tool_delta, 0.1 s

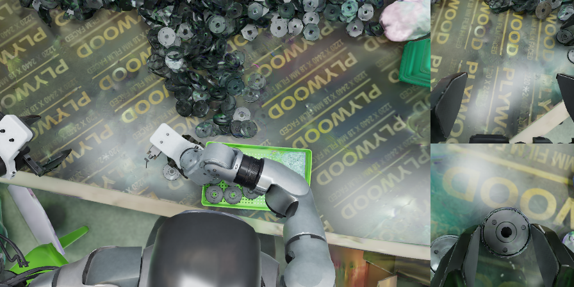R -74 854 79, -34 88 32, 64 -3 77, 42. L -294 679 83, 51 70 49, 69 0 -72, 81. Camera 878, 2 99 10, 100 -2 0

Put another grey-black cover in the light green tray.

R486513449502502501486 L500500500500500500501
